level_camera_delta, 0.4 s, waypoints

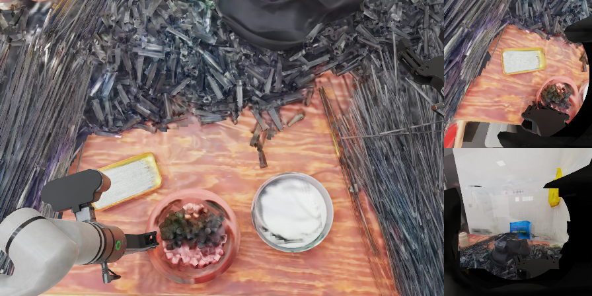R 316 658 352, -25 29 92, 97 2 26, 62. L -135 863 59, 26 96 6, 94 -26 23, 9. Camera 908, 0 96 27, 100 0 0

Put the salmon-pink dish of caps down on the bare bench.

L499509501500500500491
